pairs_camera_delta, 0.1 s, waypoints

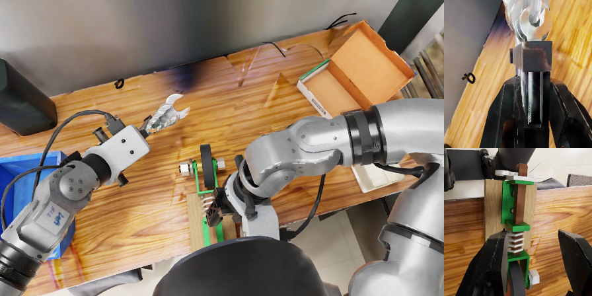R 3 112 566, -33 55 76, -90 5 -43, 41. L -148 -16 633, 39 -45 80, 57 80 17, 19. Camera 698, 0 -31 -95

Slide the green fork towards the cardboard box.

R: position x=-7 y=+3 z=+8 rotation rx=+0.4 ry=+9.4 rz=-1.0 grip=-1 | L: position x=-12 y=-15 z=+4 rotation rx=-6.1 ry=-1.5 rz=-5.7 grip=-19
